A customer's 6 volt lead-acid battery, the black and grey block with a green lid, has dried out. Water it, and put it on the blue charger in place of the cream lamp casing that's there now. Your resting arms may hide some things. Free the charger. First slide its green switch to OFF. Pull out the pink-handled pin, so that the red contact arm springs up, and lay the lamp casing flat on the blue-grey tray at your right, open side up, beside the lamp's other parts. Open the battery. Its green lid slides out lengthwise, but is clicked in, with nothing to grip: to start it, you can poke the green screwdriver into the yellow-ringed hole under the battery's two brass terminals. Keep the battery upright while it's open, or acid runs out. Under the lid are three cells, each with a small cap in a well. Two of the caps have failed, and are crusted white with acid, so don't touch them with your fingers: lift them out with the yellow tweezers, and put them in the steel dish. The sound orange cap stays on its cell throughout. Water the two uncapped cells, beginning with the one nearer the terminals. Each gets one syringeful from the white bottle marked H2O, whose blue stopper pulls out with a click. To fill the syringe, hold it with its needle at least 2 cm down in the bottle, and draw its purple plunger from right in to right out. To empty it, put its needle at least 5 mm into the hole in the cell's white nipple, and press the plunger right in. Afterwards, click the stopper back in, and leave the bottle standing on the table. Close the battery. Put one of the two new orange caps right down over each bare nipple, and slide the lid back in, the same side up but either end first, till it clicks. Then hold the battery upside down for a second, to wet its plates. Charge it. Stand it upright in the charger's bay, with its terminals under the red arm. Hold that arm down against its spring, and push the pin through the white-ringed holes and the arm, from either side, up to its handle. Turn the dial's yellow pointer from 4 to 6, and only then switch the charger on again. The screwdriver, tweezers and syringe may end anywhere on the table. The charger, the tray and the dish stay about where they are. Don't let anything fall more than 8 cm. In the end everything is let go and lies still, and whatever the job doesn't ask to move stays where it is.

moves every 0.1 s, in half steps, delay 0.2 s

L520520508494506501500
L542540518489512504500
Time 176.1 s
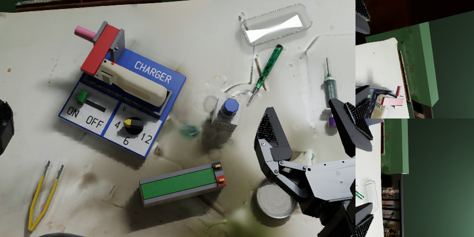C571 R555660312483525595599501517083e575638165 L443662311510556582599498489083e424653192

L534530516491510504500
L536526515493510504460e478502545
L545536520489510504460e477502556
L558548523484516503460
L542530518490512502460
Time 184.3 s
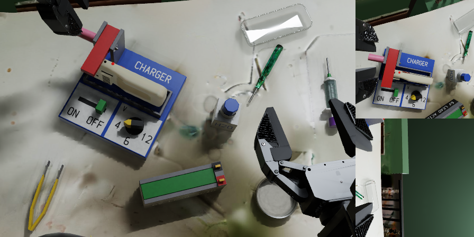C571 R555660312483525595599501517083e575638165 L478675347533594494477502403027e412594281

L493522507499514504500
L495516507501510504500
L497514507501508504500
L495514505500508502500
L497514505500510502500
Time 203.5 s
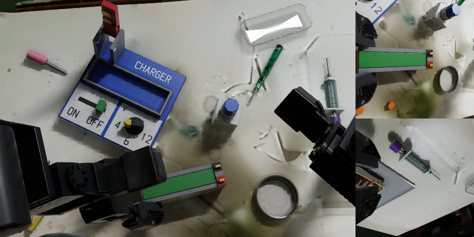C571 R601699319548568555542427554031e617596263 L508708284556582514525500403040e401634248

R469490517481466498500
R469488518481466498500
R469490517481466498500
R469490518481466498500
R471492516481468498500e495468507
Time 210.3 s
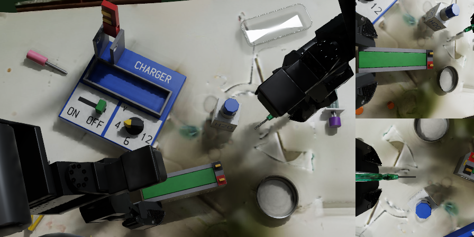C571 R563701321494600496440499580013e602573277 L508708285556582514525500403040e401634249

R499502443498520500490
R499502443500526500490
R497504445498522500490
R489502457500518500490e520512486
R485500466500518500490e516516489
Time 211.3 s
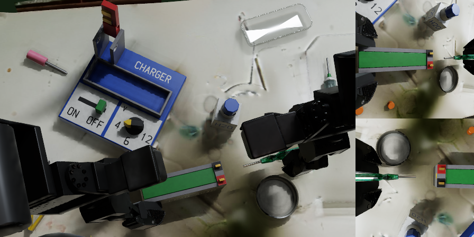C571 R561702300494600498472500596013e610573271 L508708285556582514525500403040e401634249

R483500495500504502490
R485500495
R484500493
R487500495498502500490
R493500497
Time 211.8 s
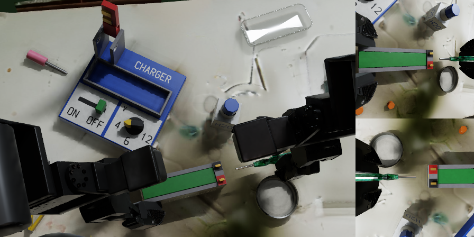C571 R558702298493600499475499597013e609574271 L508708285556582514525500403040e401634249

hold
hold
hold
R491500498502500498490
R481500498
R472498493
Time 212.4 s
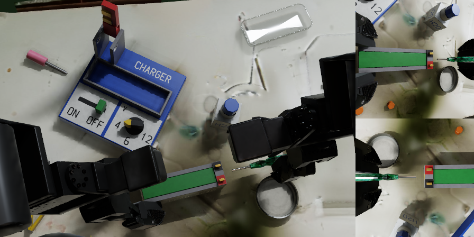C571 R557702297493600498476500597013e608575272 L508708285556582514525500403040e401634249

R474500495
R474500493
R476500493
R474500493
R474500493
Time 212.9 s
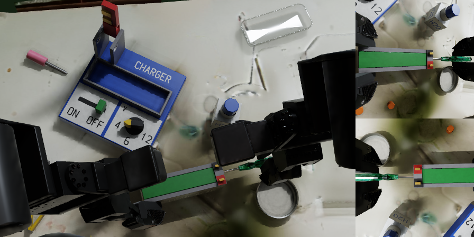C571 R551702296494600499476500597013e605576275 L508708285556582514525500403040e401634249

R474500493
R472500493
R485500495
R493500497
R515500503
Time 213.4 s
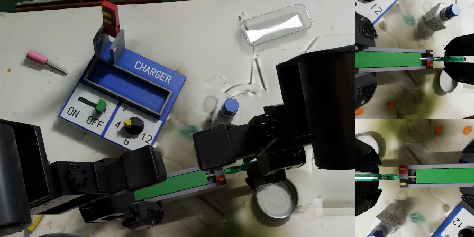C571 R545702295494600499475500597013e602577278 L508708285556582514525500403040e401634249

R528500507
R534500507
R521500504
R517500505
R515500505
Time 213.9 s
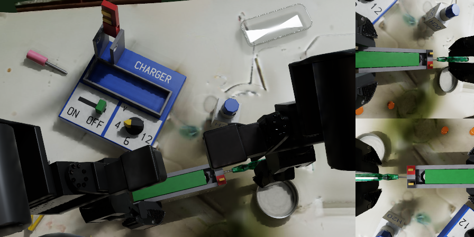C571 R549702296494600499475500597013e604576276 L508708285556582514525500403040e401634249

R518500507
R517498505
R517498505
R515500505
R513500504e511506492
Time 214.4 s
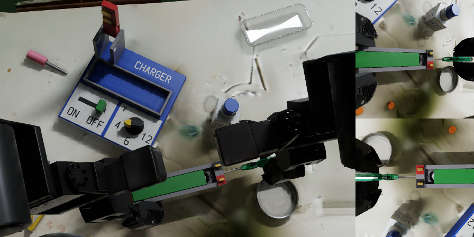C571 R553702297494600499475500597013e606575274 L508708285556582514525500403040e401634249

R509500502e509508494
hold
hold
hold
hold
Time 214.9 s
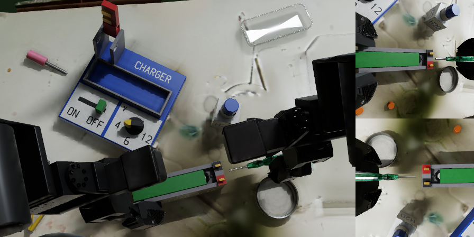C571 R555702297494600499475500597013e608576273 L508708285556582514525500403040e401634249

R518502509500492498490 L500500500500500500514
R537502519500484498490 L500500500500500500514
R545510542500476500490 L500500498500500500512
R542518555500474500490 L498502498500500500506
R534516546502482498490
R520524531502484498490 L489500496499500506500
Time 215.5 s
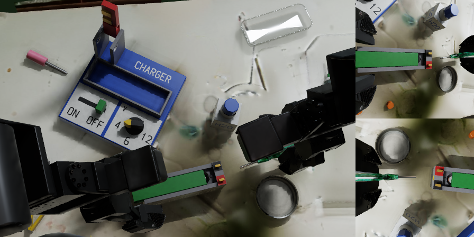C571 R560703303494600498461500592013e609575272 L509707285556581514525500403052e401634249

R510532518498482500490 L483496495498500511500
R511528514498486500490 L487492498498500509500
R510522508 L484490499498500511500
R504520501 L481490498496500513500
R502518498 L485488499498500511500
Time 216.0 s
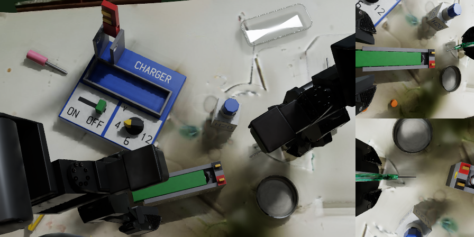C571 R564709310494600497449499586013e606577274 L506706284552585513524500403053e402634250

R500514500 L486490501498498509500
R498508502 L489496498497500507500
R498504502500500500514 L491496498499500506500
R498500502500500500511 L489496496500500508500
R498500502500500500509 L487494496498500509500e505486524
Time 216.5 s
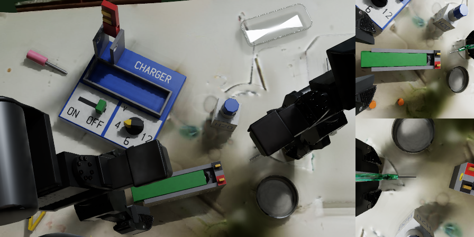C571 R565712309495600497449500586013e605579275 L503704283545589511525500403053e405634253

L491496496497500507500e501480526
Re505506497 L490500502
Re505506495 L492504502
L494504499
L494506499
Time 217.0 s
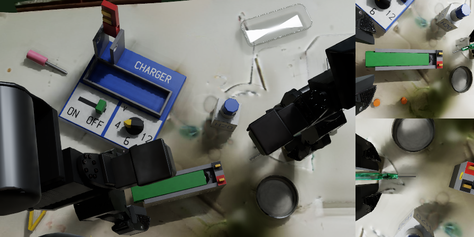C571 R564712309495600497449500586022e605580275 L501702283541591510525500403053e406632256

L493506497498500502461
L493506497498500502461
L494504499498498502468
L496504499500498500486
L496504499500500500486
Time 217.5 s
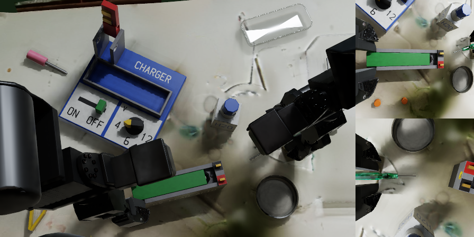C571 R564712310495600497449500586022e606580275 L501702283541591510525500403029e406632257

L496506499500500502486
L495504497
L495504497
L495506497
L495506497
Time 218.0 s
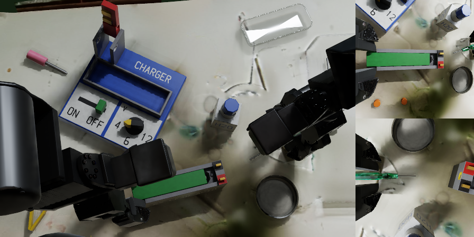C571 R564712310495600497449500586022e606580275 L501702283541591511525500403029e406632257

L495504497
L495504497
L495506497
L495506497
L495504497
L495504497
L495506497
L495506497
L495504497
L495504497
L495506497
L495506497
L495504497
L495504497
L495506497
L495506497
L495504497
L495504497
L495506497
L495506497
L495504497
R500476500 L495504497
R500452498499500504500 L495506497
R485442495495504517500 L495506497
R473446487489508529500 L495504497
R460456482486512533527 L495504497
R452460483489512535527 L495506497
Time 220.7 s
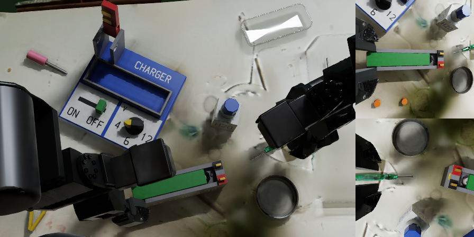C571 R563704308487599494451499587022e611577270 L501702283541591511525500403029e406632256

R445468479489512535521 L495506497
R443476471486512533509 L495504497
R443482469484510534500 L495504497
R443486471487510535500e518540480 L495506497
R443494471487512535500e515546483 L495506497
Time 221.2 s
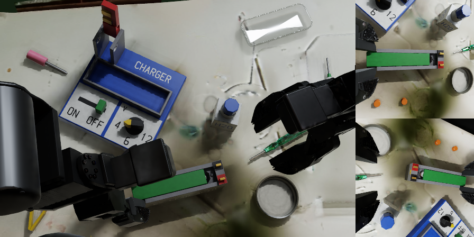C571 R549696301457589485461497592049e618580263 L501702283541591511525500403029e406632256

R445498468486512533500 L495504497
R465500480492506520500 L495504497
R475506487493506516500 L495506497
R469506490493506518500 L495506497
R472512483493506518500 L495504497
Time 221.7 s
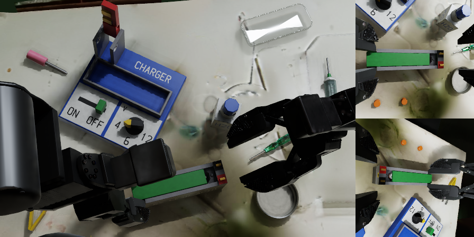C571 R537695294435573481469497595049e620588260 L501702283541591511525500403029e406632256

R477510488495504513500 L495504497
R486506493496502509500 L495506497
R489506498498502509500 L495506497
R494510499498504509500 L495504497
R493514497495504507500 L495504497
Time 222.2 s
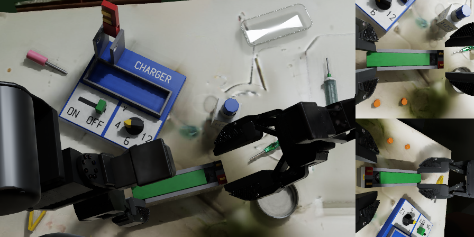C571 R532696292426564480473498596049e618594262 L501702283541591511525500403029e406632256

R493514497495504507500 L495506497
R491512498498502509500 L495506497
R496510499499502506500 L495504497
R498504502 L495504497
R499500504 L495506497
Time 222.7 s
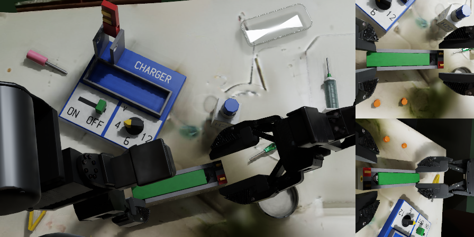C571 R531700290421558480475499597049e617598262 L501702283541591511525500403029e406632256

R496498503 L495506497
R496498501 L495504497
R496498501 L495504497
R496498501 L495506497
L495506497
L495504497
L495504497
L495506497
L495506497
L495506497
L495504497
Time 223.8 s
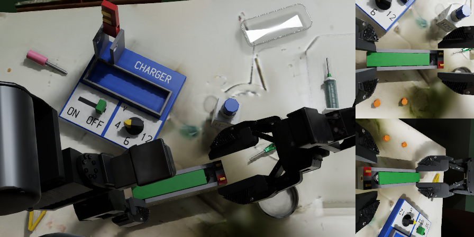C571 R530700291421558481476499597049e616599263 L501702283541591511525500403029e406632256

L495504497
L495504497
L495504497
L495504497
L496504499
L496504499
R503512504 L498504498
R505524505498498500500 L498504498
R507524503 L496504499
R506522501 L496504499
R504520499 L498504498
R502520500 L498504498
R502514500 L496504499
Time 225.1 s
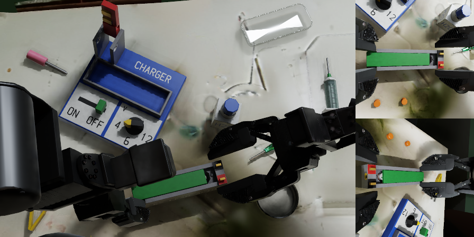C571 R531704291421557479475500597049e614602264 L501702283541591511525500403029e406632256

R502512500 L496504499
R502514502 L498504498
R504518499 L498504498
R504516499 L496504499
R504510499500500500478 L496504499
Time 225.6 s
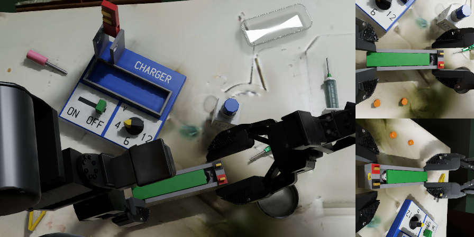C571 R531707291421557479475500597049e612605265 L501702283541591511525500403029e406632256

R502504502502500500478 L498504498
R502502500500500498483 L498504498
R502502500500500498489 L496504499
R502502500500500500488 L496504499
R502502500500500500488 L498504498
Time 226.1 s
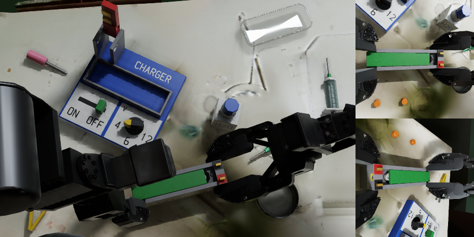C571 R531708291421557479475500597040e612606265 L501702283541591511525500403029e406632256

L498504498
L496504499
L496504499
L498504498
L498504498
L496504499
L496504499
L498504498
L480504494
L465504489
L453504487
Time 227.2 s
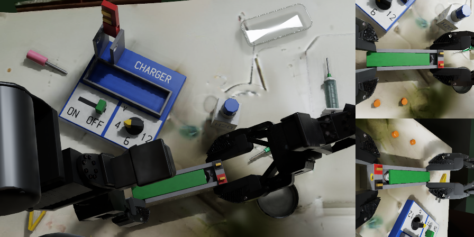C571 R531708291421557479475500597040e611606265 L501702283541591511525500403029e405632256

L451504488e453464487
L448504486e450460486
L446504486
L448504486
L448504486
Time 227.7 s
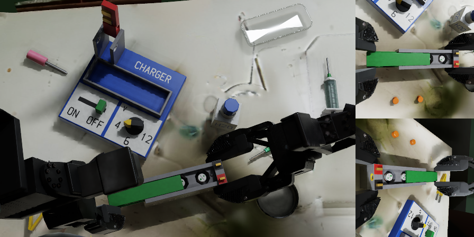C571 R531708291420557479475500597040e611606265 L490702280541591511525500403029e395625252

L449502488
L451500488
L453500489
L453498489
L469506476
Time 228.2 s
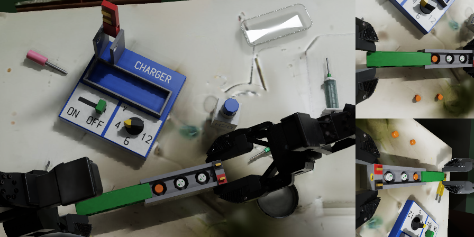C571 R531708291420557479475500597040e611606265 L478703277540591510525500403029e385617245

L484512462
L498510468
L506514478
L514516487
L517520482
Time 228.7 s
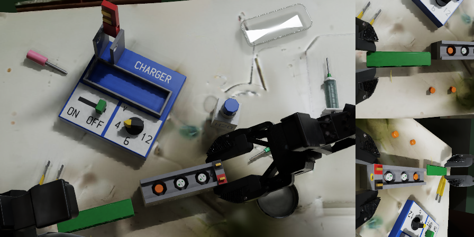C571 R531708291421557479475500597040e611606265 L472705271540591510525500403029e380613238

L514516487
L511512492500500498490
L507512496
L504514501
L504514499
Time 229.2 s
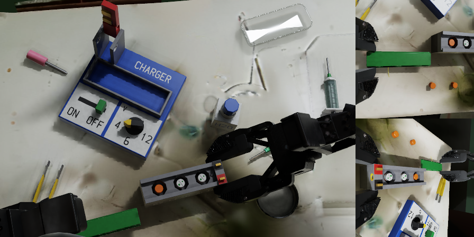C571 R531708291421557479475500597040e611606265 L474709267540591510525500403029e382616238

L504514499
L502512500
L502506502500500498514
L502500502500500498511
L502500502500500500509
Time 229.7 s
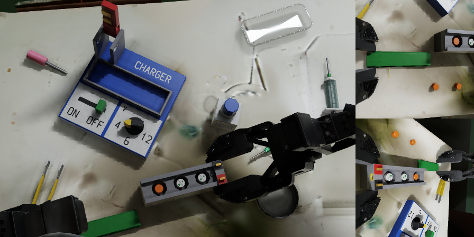C571 R531708291421557479475500597040e611606265 L474712267540591510525500403029e382617238

hold
L503498504
L503498504
L503498504
L503498504
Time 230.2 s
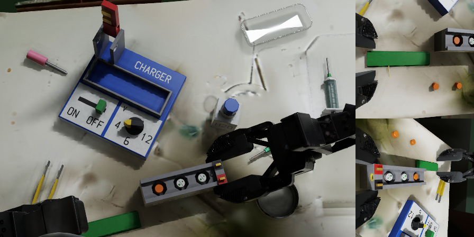C571 R531708291421557479475500597040e611606265 L475712267540591510525499403039e382617238

L503498504
L503498504
L503498504
L501498504
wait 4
R500500500500500500514 L500480500502502500500
R500500500500500500514 L500458500502504502500
R498498500500500500512 L500462502507516507500
R493496497500500502506 L499476506512526510500
R504474501 L499484504513534512500
R517454503 L497484505513536512500
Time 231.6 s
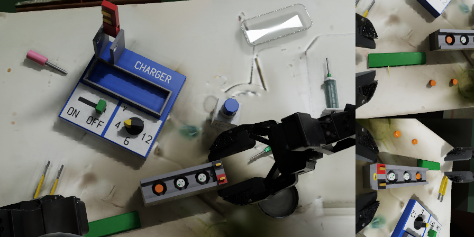C571 R531709292421558480475500597052e612605265 L474707268538592510518503402039e382615240

R525438511500504502500 L496486509515536511500
R527434515500510502500 L493488507515536513500
R538444527500516502500 L493490506513530512500
R544456536500520502500 L495492505510526510500
R546464538500520502500 L495494505508524509500
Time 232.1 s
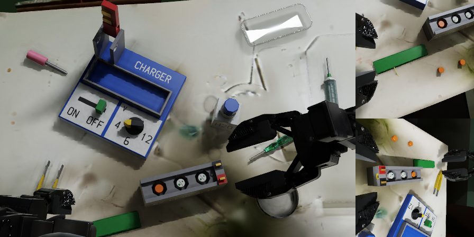C571 R539699294420558484481500598053e619598259 L473703270531594510487515402039e384612247

R546470538500520502509e527492460 L497492505508524509500
R548476543502522502509e521498463 L495494505510524508500
R546478546502522502507 L495494505510524508500
R548482547500522502500 L493496504508526509500
R551482551500522502500 L495494505510526508500
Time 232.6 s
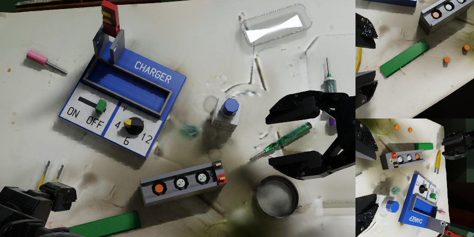C571 R552692304419558500500500600060e625595250 L471702272526596512466521408039e385607253

R549482549502520502500 L493496507510524508500
R546482544502520500500 L493496506510528510500
R546480544502520500500 L490496510513534512500
R524482528502510502500 L488496511513536514500
R502488512 L486496513513534516500e513470524
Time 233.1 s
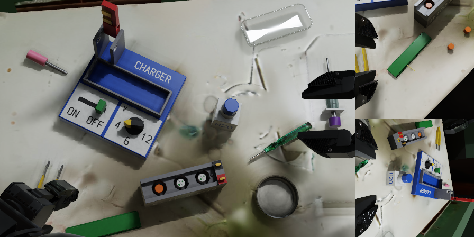C571 R565689315420558516520500598061e628594246 L470700274522596515444525421039e387600259

R493492504 L486498513513534514500e513472522
R493492504 L486500513513536514500
R493492504 L484500513513536514500
R493492504 L485498515515536513500
R493492504 L482500514513534514500
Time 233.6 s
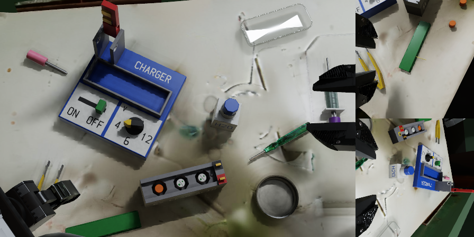C571 R568688317421558518523500597061e628593245 L467699277516597520420525446039e391591265

R493494504 L484502513513534516500
R493494504 L485502515513534516500
R492492502 L486504513513536514500e520476518
R494492501 L484504513513536514500e517480513
R494494501 L484506513513534514500
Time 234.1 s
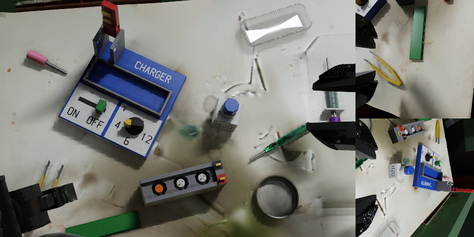C571 R568688317421558518523500597061e628593245 L465699281512595528405519476039e397583272

R494494501 L486508513513534514500
R492494502 L488510511513532514500
R492494502 L491506506508522509500e500502500
R492494502 L493508504508520509500e491508494
R492494502 L493510507510524508500
